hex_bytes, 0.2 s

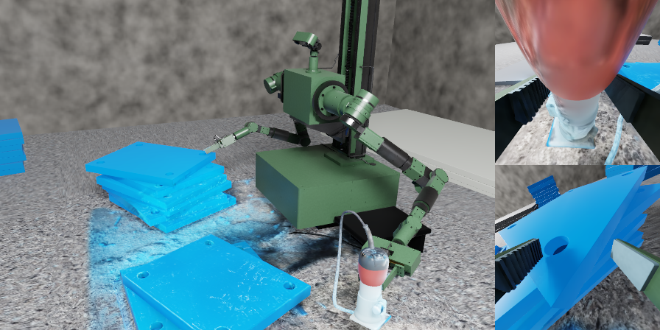R -215 720 2193, -87 37 -32, -21 31 93, 86. L 356 730 1052, -64 25 -73, -75 2 66, 64. Camera 965, 0 34 94, 100 0 0

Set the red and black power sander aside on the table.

80080080080080080000581278083A85B7F97F0BBC
